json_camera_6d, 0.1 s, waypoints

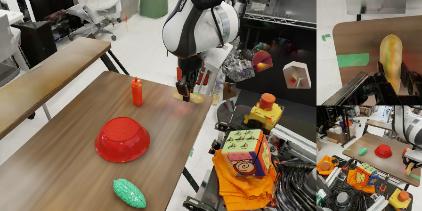R 98 -33 848, 3 76 65, -47 59 -66, 28. Camera 570, 0 -77 -64
{"arm": {"position": [0.098, -0.033, 0.848], "rotation": [0.883, 0.285, -0.372, -0.468, 0.585, -0.662], "gripper": 0.028}}

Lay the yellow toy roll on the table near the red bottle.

{"arm": {"position": [0.092, -0.021, 0.871], "rotation": [0.887, 0.293, -0.356, -0.461, 0.571, -0.679], "gripper": 0.000}}
